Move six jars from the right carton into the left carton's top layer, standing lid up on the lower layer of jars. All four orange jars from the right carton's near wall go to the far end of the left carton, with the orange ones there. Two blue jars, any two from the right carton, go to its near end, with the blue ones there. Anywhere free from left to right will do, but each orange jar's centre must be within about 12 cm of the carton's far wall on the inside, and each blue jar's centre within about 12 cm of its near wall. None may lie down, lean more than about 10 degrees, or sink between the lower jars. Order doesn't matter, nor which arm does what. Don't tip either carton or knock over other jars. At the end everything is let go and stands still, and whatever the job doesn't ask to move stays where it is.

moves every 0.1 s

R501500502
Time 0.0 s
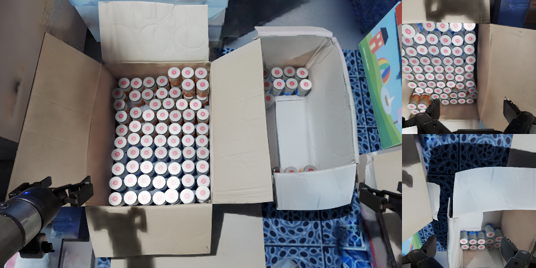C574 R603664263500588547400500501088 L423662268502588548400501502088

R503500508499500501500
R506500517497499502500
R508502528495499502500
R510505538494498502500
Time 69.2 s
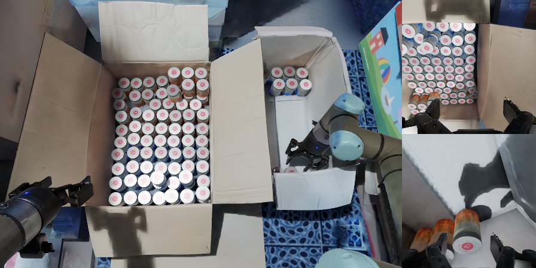C574 R585748286476587458587500450062 L423662268502588548400501502088

R498506498
R498506497
R498506497
R498505498
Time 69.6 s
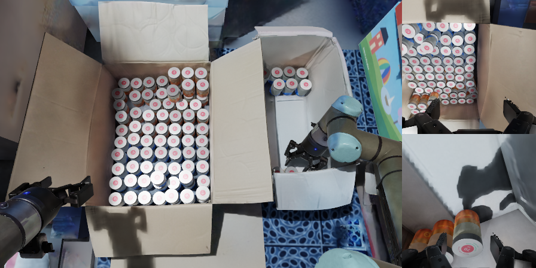C574 R585750285476587458587499450062 L423662268502588548400501502088

R498505498
R498504498
R498504498
R498503499
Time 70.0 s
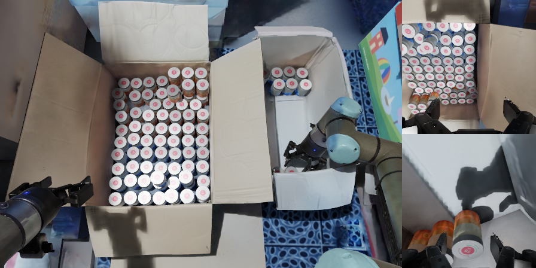C574 R584751284476588458587499450062 L423662268502588548400501502088

R498504499
R499504499
R499504498
R499503498
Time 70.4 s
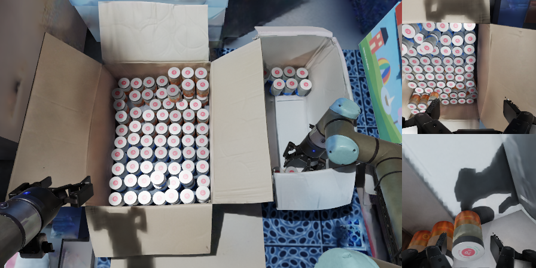C574 R584752284476587458587499450062 L423662268502588548400501502088

R499503498
R499503499
R499503499
R499503499
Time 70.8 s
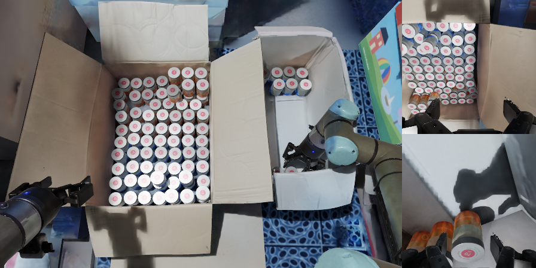C574 R584752284476588458587499450062 L423662268502588548400501502088

R499504498
R498504498
R499503499
R499502500500500501460
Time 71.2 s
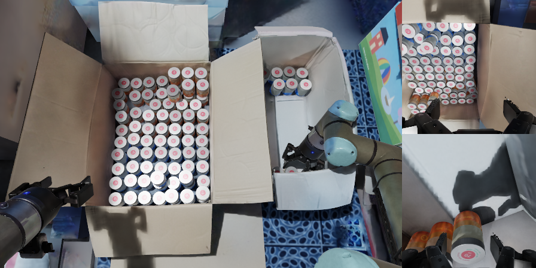C574 R583753283476587458587500450062 L423662268502588548400501502088

R499501500500500501460
R499501500500500501460
R500501500500500500460
R500501500500500500460
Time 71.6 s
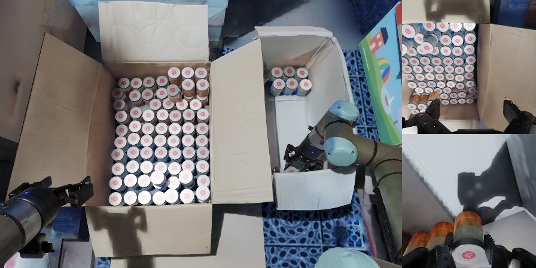C574 R583753283476587458587500450045 L423662268502588548400501502088

R500501500500500500460
R500501500500500500460
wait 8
R500496503
R500491506
R500489508
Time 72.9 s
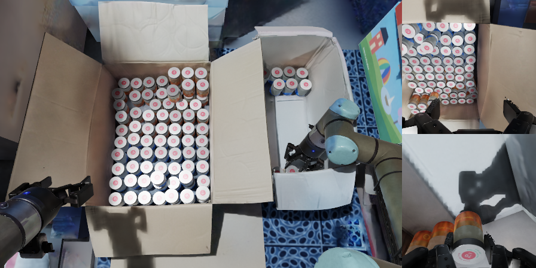C574 R584751284476587458587500450045 L423662268502588548400501502088

R500488508
R500488509
R500486510
R499487510
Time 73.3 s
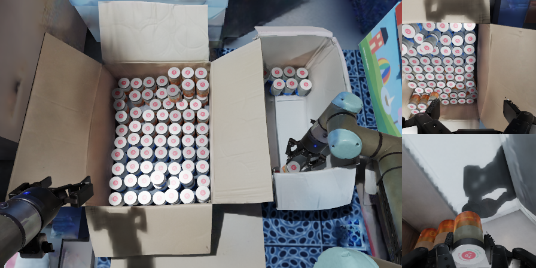C574 R584747288476587458587500450045 L423662268502588548400501502088

R499487509
R499487509
R500486509
R500486510
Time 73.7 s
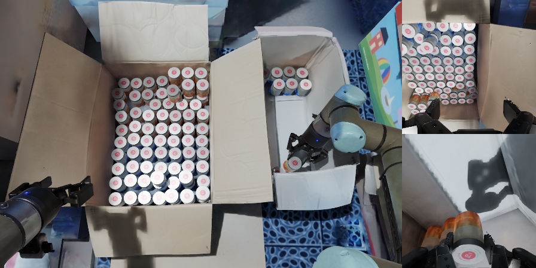C574 R584742291476587458587500450045 L423662268502588548400501502088

R500486510
R500489508
R500494504
R500498502
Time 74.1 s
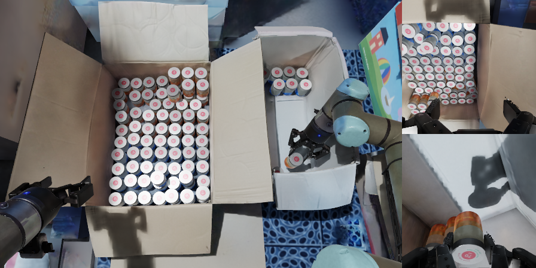C574 R584739293476587458587500450045 L423662268502588548400501502088

R499500501
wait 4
R499495503
R496481511501502499490
R490460522502503498490
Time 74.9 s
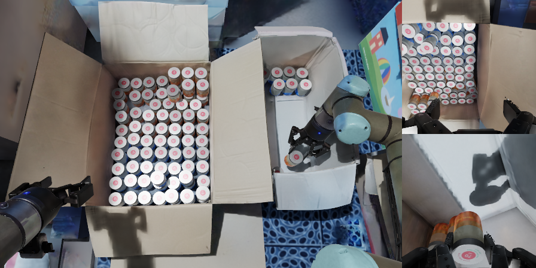C574 R583737295476588458586500450045 L423662268502588548400501502088

R483438530503505497490
R477420532503506497490
R471407529504507496490
R466399522504507496490
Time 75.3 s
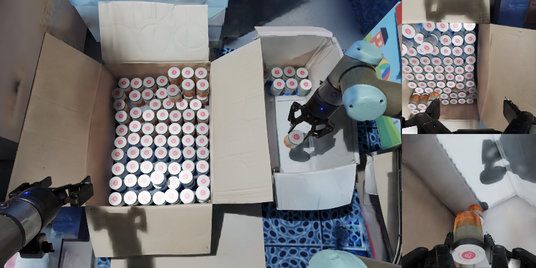C574 R576711306476590463582499443045 L423662268502588548400501502088

R462397513505507497490
R462400502505507498490
R464409493504507498490
R468421488503506498490
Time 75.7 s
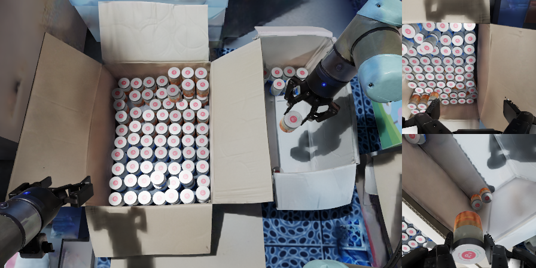C574 R561671308477593471576499436045 L423662268502588548400501502088

R475440487503505499490
R484464490502503500490
R493484495
R498494498
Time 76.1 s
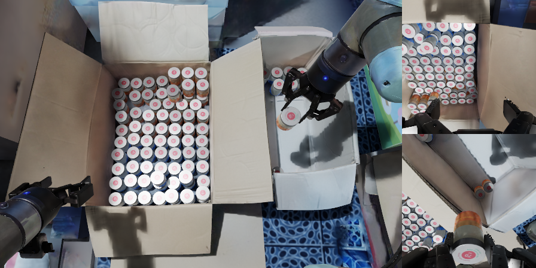C574 R555658305476593474574500433045 L423662268502588548400501502088

hold
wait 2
R499501501
R496502505500502499490
R490504511501504498490
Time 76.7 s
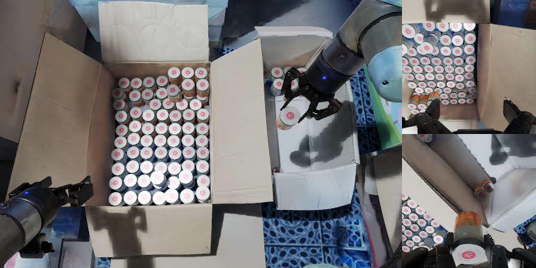C574 R554658306476594474573500432045 L423662268502588548400501502088

R485506518502507498490
R480508523502510498490
R474510527502512497490
R468512531503514497490
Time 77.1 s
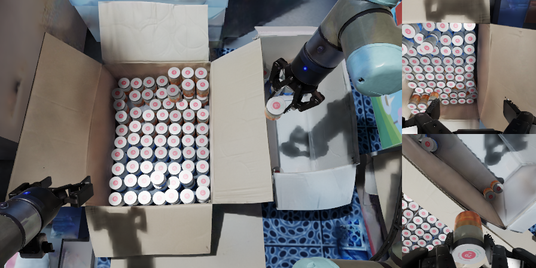C574 R547662314476595479564499423045 L423662268502588548400501502088

R463513534503515497490
R458514535503517498490
R453515536503518499490
R448515535504519500490
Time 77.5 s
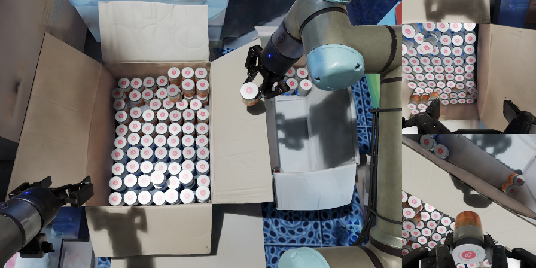C574 R534666325476596487548500413045 L423662268502588548400501502088

R444515535503520501490
R440515533503521502490
R437515531502521503490
R434515528502521504490
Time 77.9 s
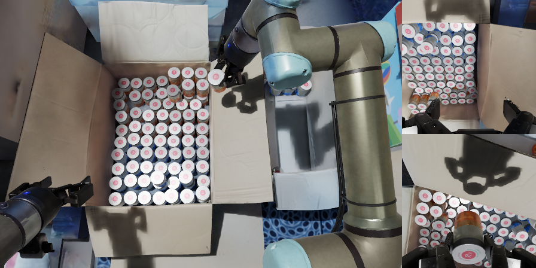C574 R509672339471596499521505402045 L423662268502588548400501502088

R433514524501520505490
R432513520501520506490
R433512517500519506490
R434512513500518507490
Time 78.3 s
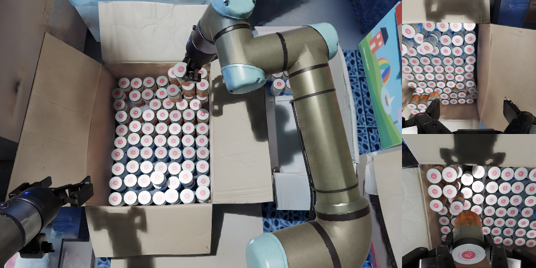C574 R485677346465593507495506400045 L423662268502588548400501502088

R437511510499516507490
R441511506499514507490
R446510504498513507490
R452508501499512507490
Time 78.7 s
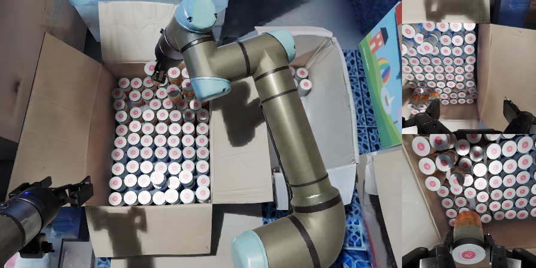C574 R464681348459590513477504403045 L423662268502588548400501502088

R459506500498510506490
R466505499498508505490
R475504500499505504490
R485502500500503502490
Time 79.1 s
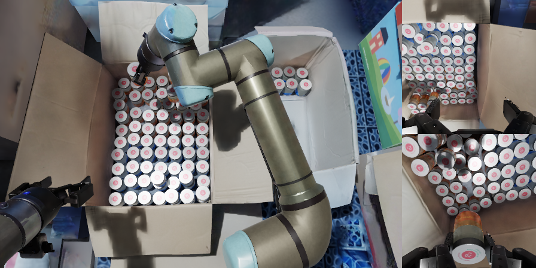C574 R452682348455588516468500405045 L423662268502588548400501502088

R494502500
hold
hold
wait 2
R500503501500502500490
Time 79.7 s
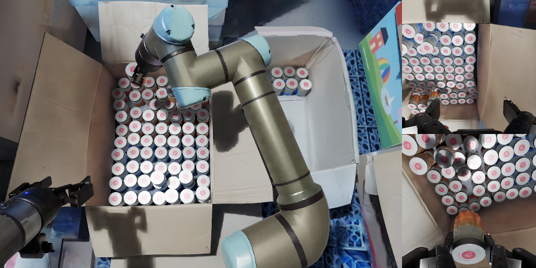C574 R451683348455588516467500406045 L423662268502588548400501502088

R500510505499505499490
R501520510498511498490
R502529515498516497490
R503540519498522496490
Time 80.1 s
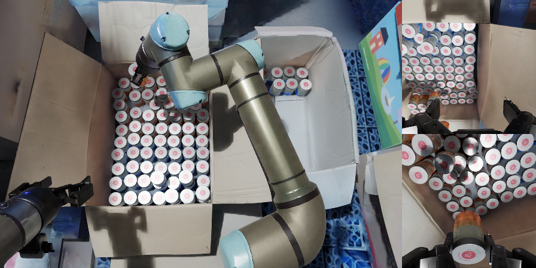C574 R452690352460589521453499412045 L423662268502588548400501502088

R504546521498525496490
R505550522498528497490
R506552522499530498490
R507552521501532499490
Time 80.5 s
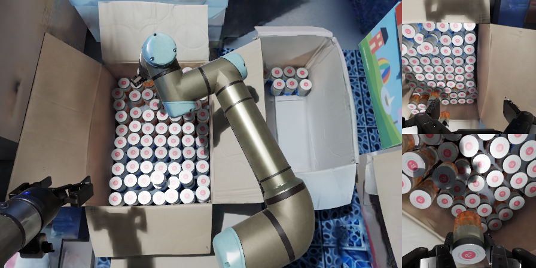C574 R454706359471591530429500430045 L423662268502588548400501502088

R508550519502532500490
R509547516503531501490
R508542513503528501490
R507536510504525502490
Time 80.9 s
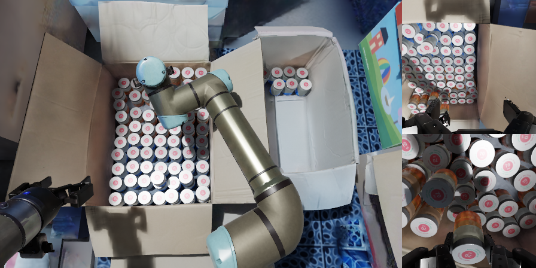C574 R457724366486589543406501467045 L423662268502588548400501502088

R507529508504521502490
R506523505503516502490
R504514503502510501490
R501507501501504501490
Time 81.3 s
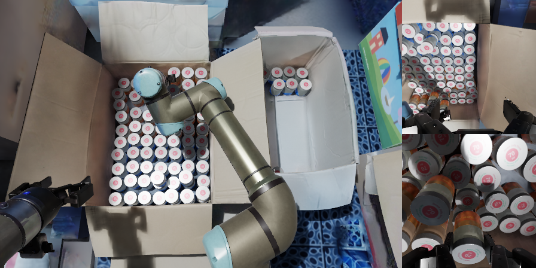C574 R459731367492587548401500485045 L423662268502588548400501502088

R500502501
hold
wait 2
R500502501
R500504501
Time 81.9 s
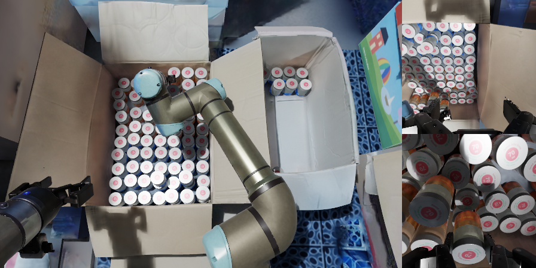C574 R459732368492587548401500485045 L423662268502588548400501502088

R500505501
R500504501
R500505500
R500504500
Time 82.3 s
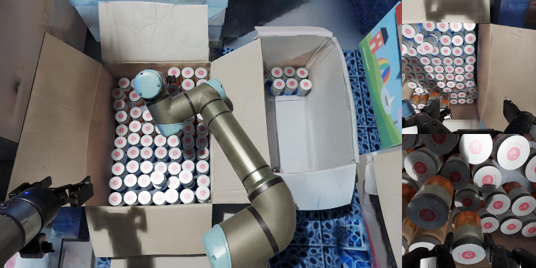C574 R459733368492587549401500485045 L423662268502588548400501502088

R500504500
R500503501
R500503500
R500503500
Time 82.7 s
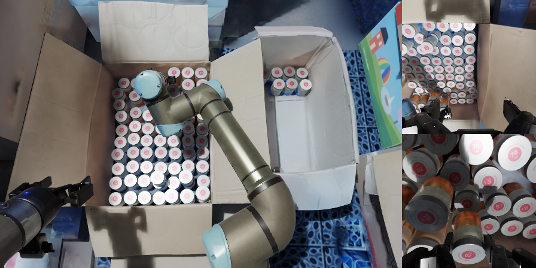C574 R459735368492587548401500485045 L423662268502588548400501502088

R500502500
R500502501
R500504501
R500504501
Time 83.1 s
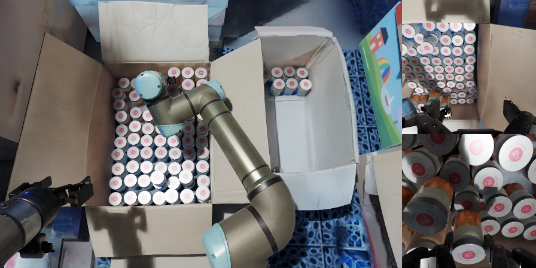C574 R459735368492587548401500485045 L423662268502588548400501502088

R500503501
R500502501
R500502500
hold
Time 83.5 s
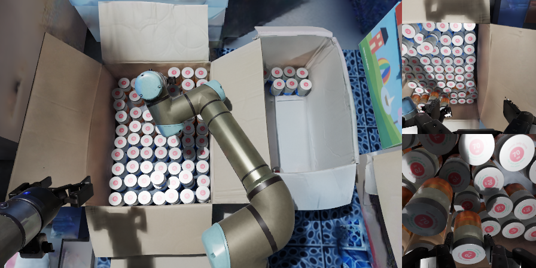C574 R458736368492587548401500485045 L423662268502588548400501502088

hold
hold
hold
R500500500500500500514
R500500500500500500511
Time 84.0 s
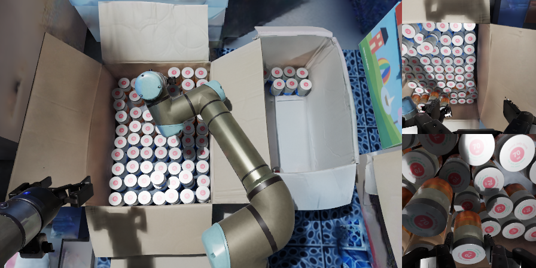C574 R458736368492587548401500485047 L423662268502588548400501502088

R500500500500500500511
R500500500500500500507
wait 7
R501495497
R501490495
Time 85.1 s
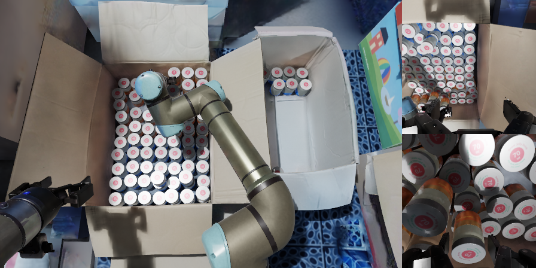C574 R459736368492587548401500485056 L423662268502588548400501502088

R502485492
R501484492
R501485491
R500490495
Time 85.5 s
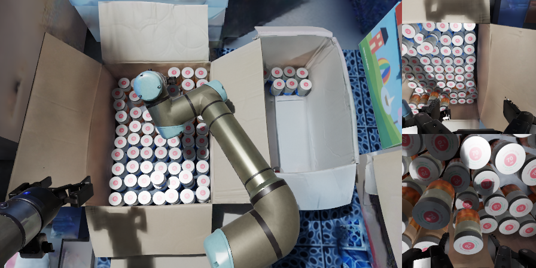C574 R459731365492587548401500485056 L423662268502588548400501502088

R500495497
hold
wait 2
R502498500499500499500
R508494500499498498500
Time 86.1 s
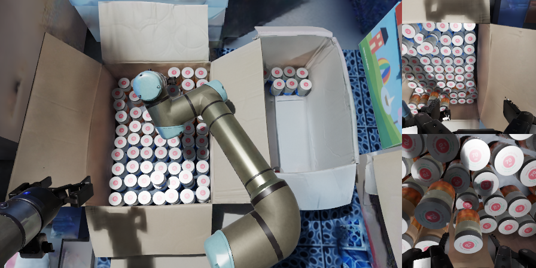C574 R460730365493588548401500485056 L423662268502588548400501502088

R516487500498496497500
R526481499498493496500
R534475497497491494500
R542471495496489493500
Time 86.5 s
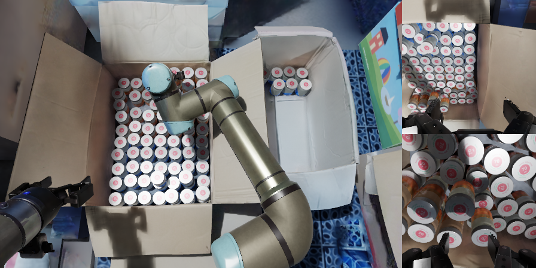C574 R469723364494589544403505476056 L423662268502588548400501502088

R549467492495487492500
R554463489494485492500
R559460484494484492500
R562458479493483493500
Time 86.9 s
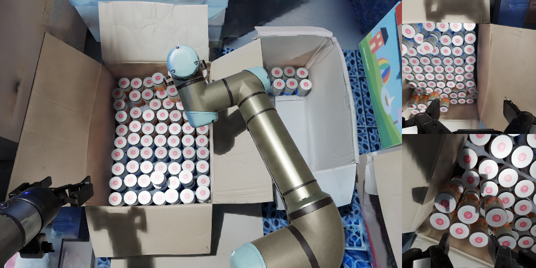C574 R489709359495593536410512457056 L423662268502588548400501502088

R564458474493482493500
R564458469492480494500
R564458464493480494500
R563459458493480496500
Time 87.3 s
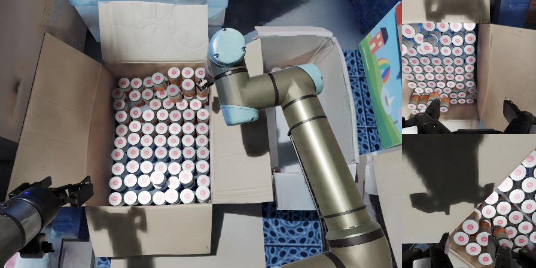C574 R509696349495596527423514438056 L423662268502588548400501502088

R560461454493480496500
R556464450493479498500
R552466448494479498500
R547469447494480500500
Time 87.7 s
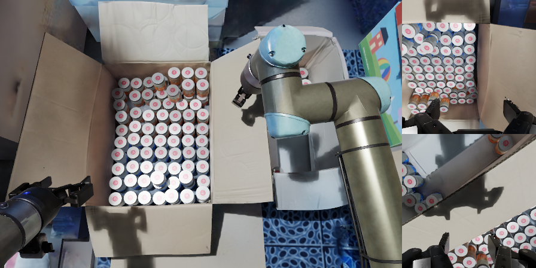C574 R532681328492598516444509417056 L423662268502588548400501502088

R542472447495482500500
R536476448495483501500
R531479449496484502500
R526482453497485502500
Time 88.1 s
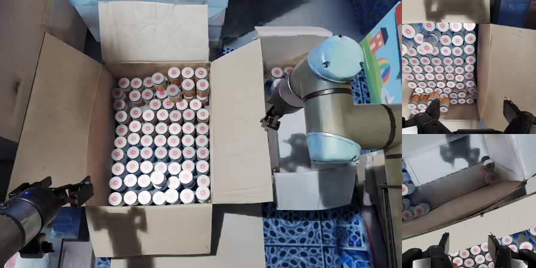C574 R545672309488599508463503407056 L423662268502588548400501502088

R521485458498487502500
R516488464498489502500
R512491471498491502500
R509494478499493502500
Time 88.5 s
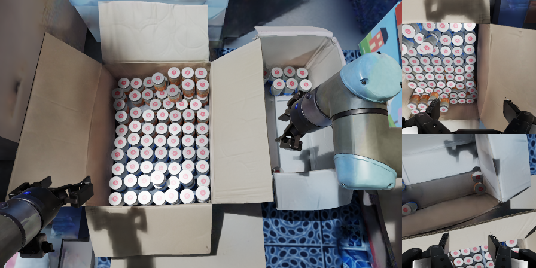C574 R551667297485599504476501403056 L423662268502588548400501502088

R505497487499496501500
R502498495
R500500499
hold
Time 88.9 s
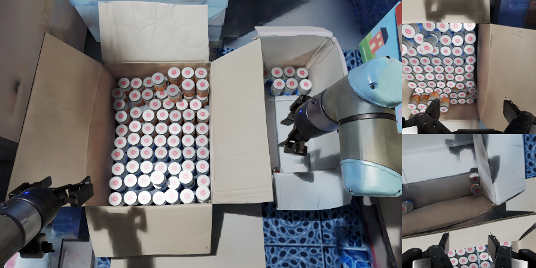C574 R551667294484599503479500402056 L423662268502588548400501502088

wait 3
R501502501
R503508503499497500500
R506517505498493500500
R508527506496489501500
R511535507495486501500
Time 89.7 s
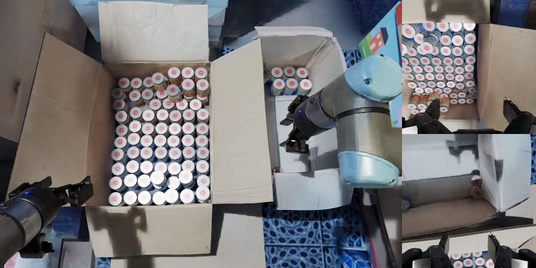C574 R554673296484599499488497401056 L423662268502588548400501502088

R513543508494483502500
R515549507494480503500
R516554506493478505500
R517557503493477506500
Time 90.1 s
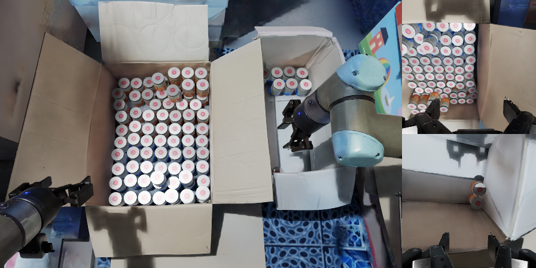C574 R559691298481597486514489402056 L423662268502588548400501502088

R518559501492476507500
R518560498493476509500
R518560496493475511500
R517560492493476512500
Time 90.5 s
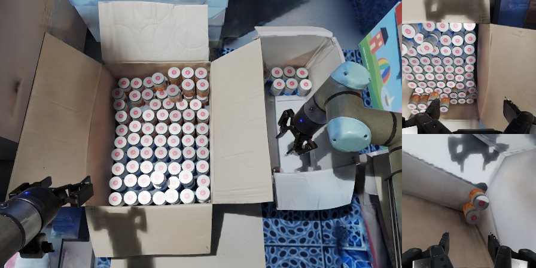C574 R565713297476593471545484412056 L423662268502588548400501502088

R516557490494477513500
R514554488495479513500
R513550487496480514500
R511546486496482514500
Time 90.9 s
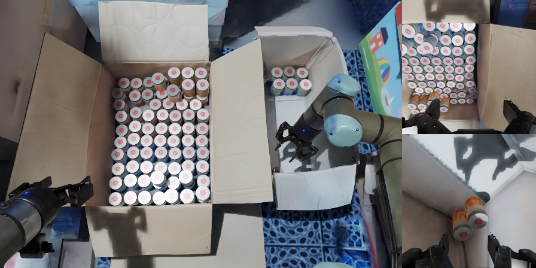C574 R571732293471586459569489429056 L423662268502588548400501502088

R509540486497484513500
R507534486497487512500
R506527488498489510500
R505520491498492508500
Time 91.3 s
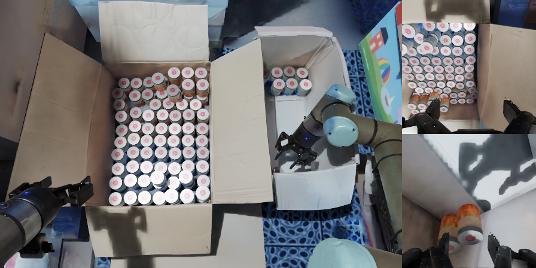C574 R573744288466580451581498441056 L423662268502588548400501502088

R502512494499495504500
R501505497
R500502498
hold
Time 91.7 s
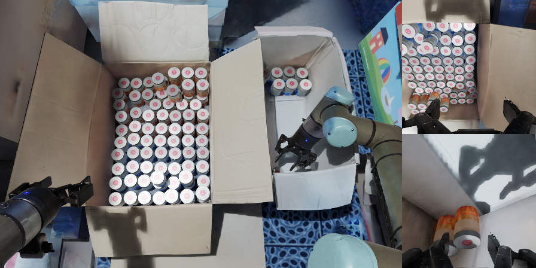C574 R574746287466579449583500444056 L423662268502588548400501502088

hold
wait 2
R498503498500500500512
R497506496500500500512
R496507495500500500512
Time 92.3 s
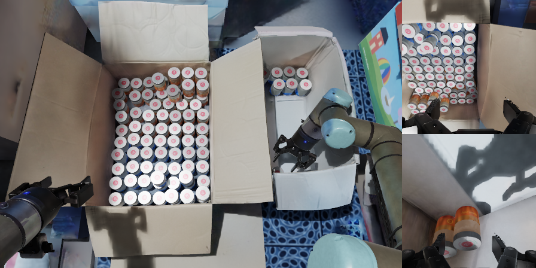C574 R573747286466579449583500444068 L423662268502588548400501502088

R497506496
R498504498
R498504498
R498504498
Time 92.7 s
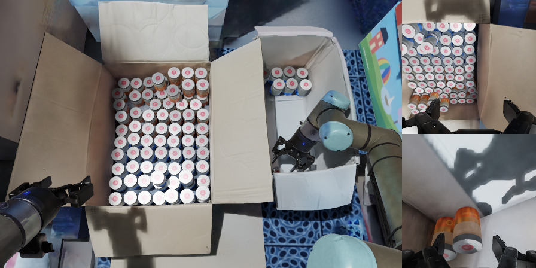C574 R572749285466579449583500444068 L423662268502588548400501502088

R497504497
R498504497
R498503497
R498503498
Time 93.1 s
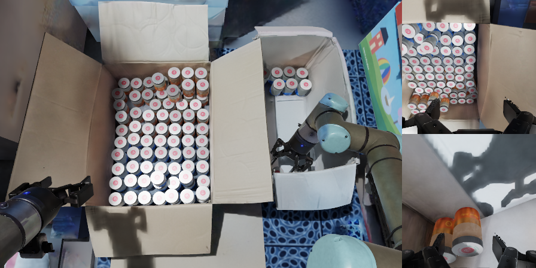C574 R571751284466579449583500444068 L423662268502588548400501502088

R498502499
R498502499
R499502498
R499502498
